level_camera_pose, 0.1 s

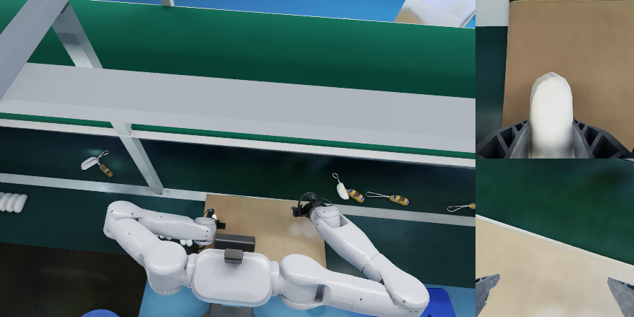R 322 1179 429, -12 83 54, 98 0 21, 82. L -95 1312 386, 4 91 41, 100 -1 -9, 27. Camera 1395, 2 87 50, 100 -2 0
R580795357488583554598500521082 L476828347504591541600499491027

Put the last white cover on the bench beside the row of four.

L471827349504591542600500491018
